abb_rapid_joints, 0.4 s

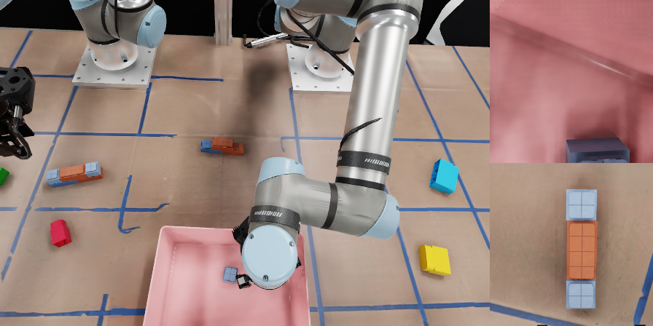R joints 68 -91 116 -115 -90 234, 468 -420 181, 0 0 -100, 97 24 0, 50. L joints -102 -140 -66 -68 97 150, 721 120 22, -5 13 -99, -31 94 14, 51. Camera 812 19 714, -49 6 -87, 2 100 6
T_ROB_R: MoveAbsJ [67.9,-91.2,116.0,-115.4,-89.9,234.0], vmax, fine, tool0;
T_ROB_R: g_MoveTo 49.6;
T_ROB_L: MoveAbsJ [-101.9,-139.8,-65.8,-68.4,97.1,149.8], vmax, fine, tool0;
T_ROB_L: g_MoveTo 50.9;

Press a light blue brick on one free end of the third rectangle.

T_ROB_L: MoveAbsJ [-101.9,-139.8,-65.9,-68.3,97.1,149.8], vmax, fine, tool0;
T_ROB_L: g_MoveTo 10.9;
